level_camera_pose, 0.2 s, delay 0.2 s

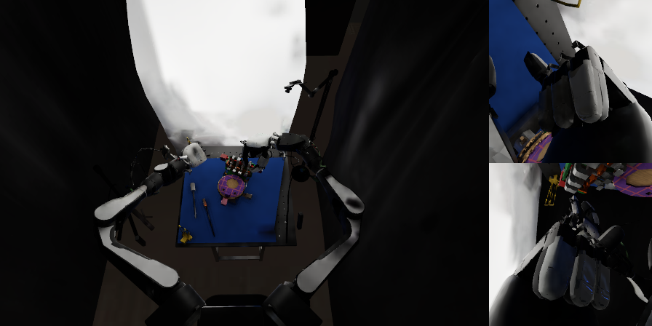R 23 1018 620, -63 43 -64, 69 -5 -72, 26, tips 47 100 66, 49 48 71, 27 75 4, 40 74 -11, 54 71 -26. L -241 1131 707, 6 100 3, 78 -6 63, 34, tips 29 -106 72, 29 -47 75, 13 -73 13, 26 -76 -3, 41 -77 -15. Camera 1206, 0 85 53, 100 0 0
R506755405437543436569495428026t500500500i500500500m500500500r500500500l500500500 L440783427506600503578494563034t500500500i500500500m500500500r500500500l500500500

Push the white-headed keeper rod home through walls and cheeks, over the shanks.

R506754405437543436569495428031i500501500 L434788416495600502591503542032t500501500i500499500
